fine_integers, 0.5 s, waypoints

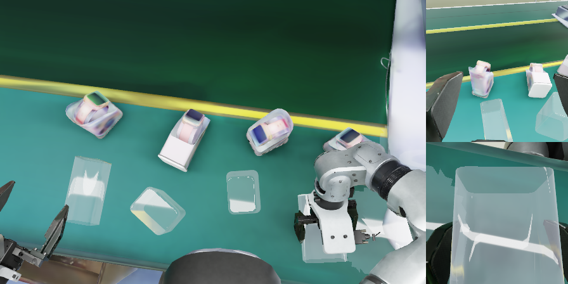R 113 -163 41, -63 -6 -78, -9 100 0, 73. L 153 281 255, 89 -35 -29, -36 -93 1, 82. Camera 152 7 874, 15 5 -99, 5 -100 -4
11337,-16332,4058,1112,-24568,440,7261,15349,28059,25452,23155,-4132,17191,8180

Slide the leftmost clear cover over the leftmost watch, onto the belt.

12072,-16551,11401,-2195,-26703,1240,5964,15348,28058,25456,23158,-4138,17195,8180
